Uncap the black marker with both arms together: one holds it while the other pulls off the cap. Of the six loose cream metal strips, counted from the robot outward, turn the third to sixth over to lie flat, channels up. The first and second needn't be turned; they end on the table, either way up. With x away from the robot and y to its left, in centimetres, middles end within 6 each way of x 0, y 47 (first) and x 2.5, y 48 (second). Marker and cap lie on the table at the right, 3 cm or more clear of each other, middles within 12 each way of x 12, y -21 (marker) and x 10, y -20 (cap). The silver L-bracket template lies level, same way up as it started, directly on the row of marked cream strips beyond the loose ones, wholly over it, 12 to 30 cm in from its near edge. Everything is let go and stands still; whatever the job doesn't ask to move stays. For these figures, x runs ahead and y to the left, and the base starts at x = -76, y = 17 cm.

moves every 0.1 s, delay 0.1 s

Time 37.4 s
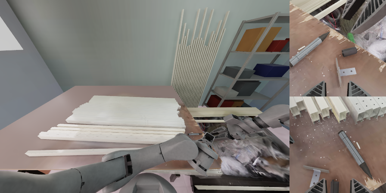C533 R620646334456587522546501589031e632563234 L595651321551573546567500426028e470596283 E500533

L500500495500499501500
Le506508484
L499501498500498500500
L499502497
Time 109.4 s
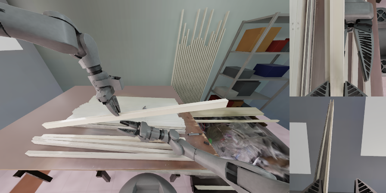C533 R461606329405470504496501400042e587607260 L461590335520598500496501400017e401477268 E500533

R497492509 L501498499e504494496
R497493509 Le505493496
R497493509e502496511 L500498501
R497493508e503495511 L500498501
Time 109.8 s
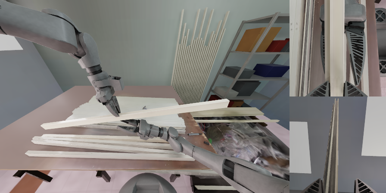C533 R459605331405470504496500400042e586607262 L461590334520598500496501400017e402476268 E500533

R500492510
R500493508
R499494507
R499495506
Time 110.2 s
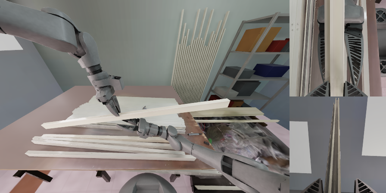C533 R459603333405470504496501400042e587606264 L461589335520598500496501400017e402476267 E500533

R500495505
R500494504e506495507
R500493503e507495508 Le505495498
R502490505 Le505494498
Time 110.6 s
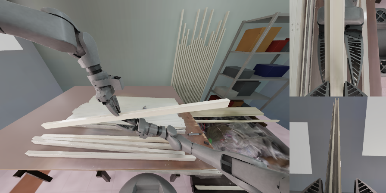C533 R458603333405470504496500400042e587605265 L461590334520598500496500400017e402475267 E500533

R502492504 L501498501
R501493503
R501493503
R501493503
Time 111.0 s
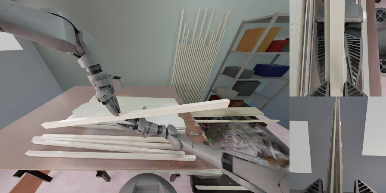C533 R458601333405470504496501400042e589604266 L461589335520598500496501400017e403475267 E500533

R501494503
R500494504
R500493504e505496506
R501493503e505495506
